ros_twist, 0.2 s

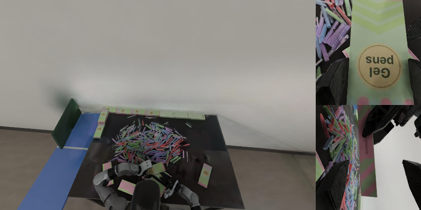R 211 -57 164, 49 87 -6, 12 0 99, 63. L 241 9 157, 25 -67 -70, -92 -40 5, 63. Camera -57 -27 1113, 69 3 -73, 8 -100 3

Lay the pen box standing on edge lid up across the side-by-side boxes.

right_twist: {linear: {x: -0.018, y: -0.209, z: 0.012}, angular: {x: 0.25, y: 0.54, z: -0.63}}
right_gripper: {position: 0.082}
left_twist: {linear: {x: 0.015, y: -0.029, z: -0.125}, angular: {x: -0.19, y: -0.11, z: 0.67}}
left_gripper: {position: 0.048}
